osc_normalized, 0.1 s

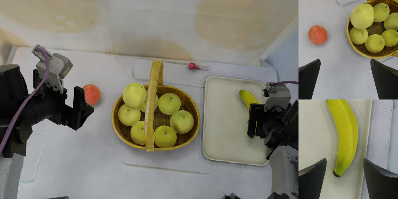R 278 -361 67, 71 -7 -70, -1 -100 9, 62. L 267 173 244, 64 -50 -59, -50 -85 18, 85. Camera 3 4 864, 40 -2 -92, -1 -100 2

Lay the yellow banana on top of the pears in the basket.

[0.047, -0.006, -0.045, 0.000, 0.000, 0.000, -0.42, 0.000, 0.000, 0.000, 0.000, 0.000, 0.000, -0.95]
